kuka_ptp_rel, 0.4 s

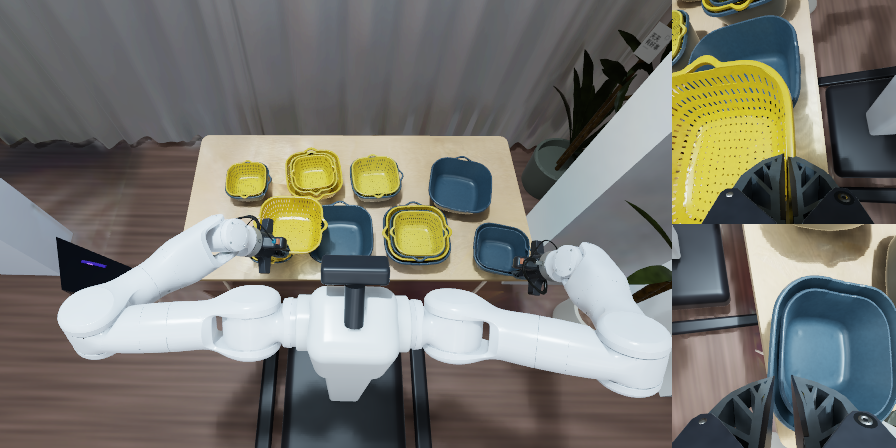R joints -53 27 15 -104 21 -17 38, 246 -502 121, 30 21 -93, 95 -17 27, 12. L joints 50 10 -30 -137 -29 15 -40, 277 181 167, 22 -50 -84, -96 2 -27, 2. Camera -193 31 1240, 46 0 -89, 1 -100 0

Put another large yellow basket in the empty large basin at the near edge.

R: GRIP(11.9)
L: PTP_REL {A1 -0.69, A2 -13.64, A3 -1.81, A4 -3.08, A5 2.20, A6 17.04, A7 1.24}
L: GRIP(0.0)
